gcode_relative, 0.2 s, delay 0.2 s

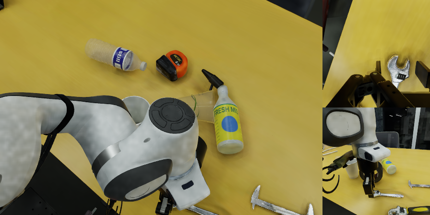R 333 -2 32, 0 -1 -100, 89 46 0, 57. Camera 124 -171 796, 41 38 -83, 69 -73 0

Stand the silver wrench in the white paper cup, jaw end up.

G91 G1 X1.7 Y0.0 Z-5.6 A0.0 B0.0 C0.0 S56.2
